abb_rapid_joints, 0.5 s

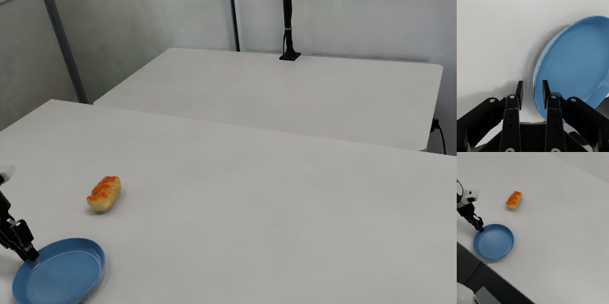R joints 23 -10 20 -146 -19 120 51, 314 199 34, 3 -40 -91, 5 -91 41, 30. Camera -13 -629 731, 68 49 -55, 51 -85 -12
MoveAbsJ [22.8,-9.9,20.3,-146.0,-18.8,119.9,51.1], vmax, fine, tool0;
g_MoveTo 30.3;

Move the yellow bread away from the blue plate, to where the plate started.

MoveAbsJ [21.7,-9.4,15.5,-135.6,-14.4,116.6,37.4], vmax, fine, tool0;
g_MoveTo 72.5;
